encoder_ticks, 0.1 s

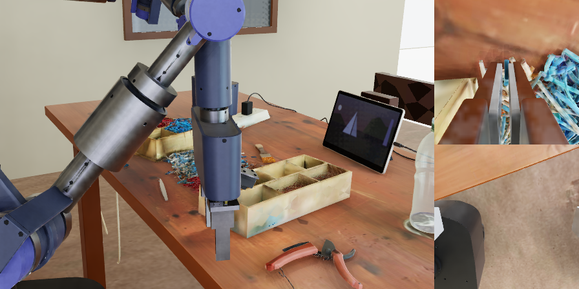R joints 119 -68 -67 -105 13 139 -4, 425 -480 111, 3 1 -100, -2 -100 -1, 90. L joints 6 59 16 -85 -87 69 -103, 537 232 28, 0 1 -100, 53 -85 -1, 4. Camera 312 -1129 452, 16 94 -30, 99 -17 1
3405,1270,1288,850,2197,3625,2000,90,2120,2721,2231,1086,1057,2832,876,4

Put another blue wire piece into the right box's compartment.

3404,1267,1286,849,2196,3625,2002,90,2107,2715,2224,1078,1047,2845,872,0
